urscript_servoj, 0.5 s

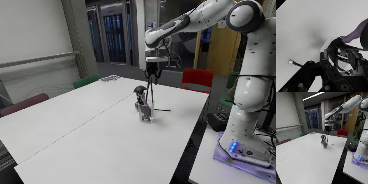R joints -5 2 0 -113 11 106 33, 525 -9 325, -14 18 -97, 68 73 4, 42. Camera 90 750 657, 54 -73 -41, -81 -58 -5
servoj([-0.0931, 0.0345, -0.0059, -1.9730, 0.1899, 1.8457, 0.5839])
rq_move(133)

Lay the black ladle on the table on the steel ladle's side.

servoj([-0.0914, 0.2859, -0.0053, -1.6943, 0.2587, 1.7144, 0.8064])
